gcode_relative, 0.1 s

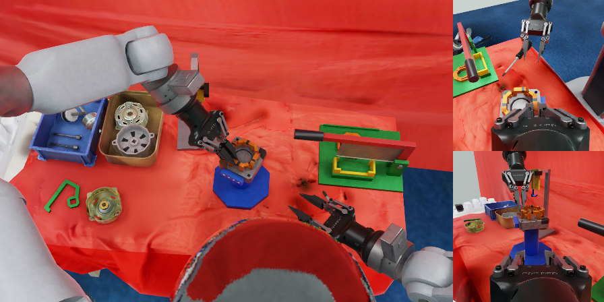R 374 -81 127, 54 77 -33, 82 -57 0, 35. L 435 59 162, -28 -61 -74, -91 42 -1, 8. Camera -33 21 1107, 46 5 -89, 12 -99 0

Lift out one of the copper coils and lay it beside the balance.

T1 G91 G1 X0.0 Y0.0 Z0.0 A0.0 B0.0 C0.0 S34.0
T2 G91 G1 X-0.3 Y1.1 Z5.3 A0.4 B0.0 C-0.1 S0.0
